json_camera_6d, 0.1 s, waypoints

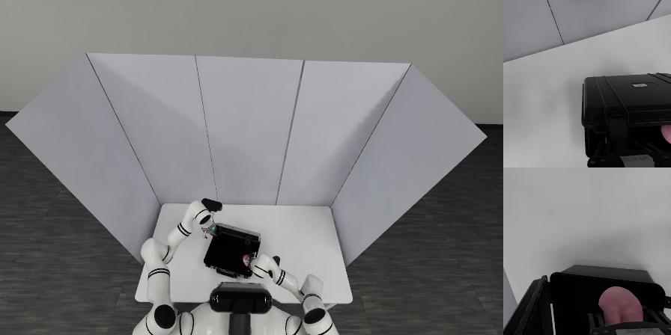R -10 499 1232, -16 31 94, -25 91 -34, 55. L -186 334 1163, 2 49 87, 96 22 -15, 22. Camera 1413, 3 -65 -76
{"right": {"position": [-0.010, 0.499, 1.232], "rotation": [0.956, 0.285, 0.070, -0.246, 0.908, -0.339], "gripper": 0.055}, "left": {"position": [-0.186, 0.334, 1.163], "rotation": [0.268, -0.843, 0.467, 0.963, 0.223, -0.150], "gripper": 0.022}}

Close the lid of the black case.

{"right": {"position": [-0.026, 0.491, 1.236], "rotation": [0.959, 0.273, 0.078, -0.234, 0.915, -0.329], "gripper": 0.052}, "left": {"position": [-0.184, 0.334, 1.162], "rotation": [0.268, -0.844, 0.465, 0.963, 0.221, -0.154], "gripper": 0.000}}
